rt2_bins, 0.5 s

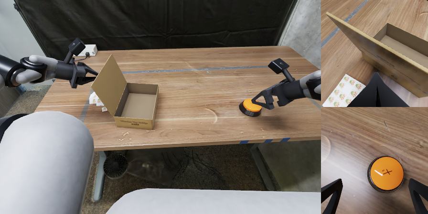R 510 -310 107, 55 34 -77, 53 -85 0, 89. L 543 298 164, 45 -72 -53, -85 -53 0, 0. Base. Camera 68 59 507, 69 2 -72, 2 -100 0

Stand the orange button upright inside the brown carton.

0 144 119 99 127 130 127 0 128 128 128 128 128 128 255 128 128 128
